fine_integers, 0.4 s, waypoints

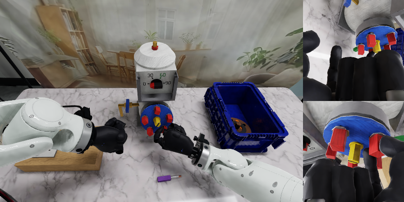R 479 -58 112, 71 33 -62, -18 -77 -61, 15, tips -10 -145 194, -1 -159 185, -30 -138 95, -13 -136 83, 2 -128 80. L 437 124 179, 69 28 -66, 3 -93 -36, 29, tips -34 149 186, -23 175 182, -29 139 86, -18 136 76, 1 130 70. Camera 166 -11 624, 68 0 -73, 0 -100 0
47932,-5832,11176,-23685,5533,-9197,1513,-1025,-14520,19352,-94,-15939,18480,-2973,-13761,9458,-1334,-13645,8251,190,-12837,8019,43733,12359,17897,-25755,1526,-10492,2853,-3394,14874,18592,-2297,17517,18191,-2903,13910,8566,-1794,13608,7578,105,13042,6972

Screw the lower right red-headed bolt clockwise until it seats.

47253,-5679,11843,-23535,5545,-9102,3001,-1502,-13988,19632,-415,-16640,18968,-2976,-13765,9456,-1335,-13645,8250,181,-12845,8009,43740,12348,17901,-25752,1517,-10495,3179,-3385,14880,18589,-2293,17510,18187,-2904,13912,8565,-1796,13609,7577,100,13048,6964
